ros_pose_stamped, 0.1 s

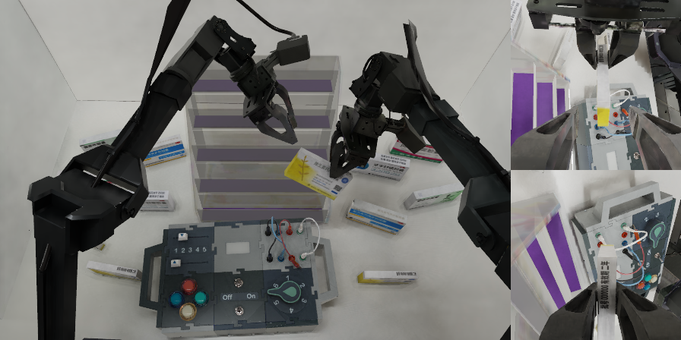R 367 -125 251, -36 27 -89, -92 8 39, 12. L 407 -40 316, -36 -63 -69, -91 9 40, 44. Camera 14 7 862, 49 2 -87, 3 -100 0
right_pose: {position: {x: 0.3671, y: -0.1251, z: 0.2505}, orientation: {x: 0.638, y: -0.734, z: -0.227, w: 0.047}}
right_gripper: {position: 0.0118}
left_pose: {position: {x: 0.4066, y: -0.0402, z: 0.3162}, orientation: {x: 0.668, y: -0.630, z: 0.094, w: 0.385}}
left_gripper: {position: 0.0438}

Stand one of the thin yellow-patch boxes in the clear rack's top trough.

right_pose: {position: {x: 0.3716, y: -0.1148, z: 0.2618}, orientation: {x: 0.639, y: -0.733, z: -0.229, w: 0.038}}
right_gripper: {position: 0.0067}
left_pose: {position: {x: 0.4063, y: -0.0401, z: 0.3160}, orientation: {x: 0.667, y: -0.630, z: 0.093, w: 0.386}}
left_gripper: {position: 0.0431}
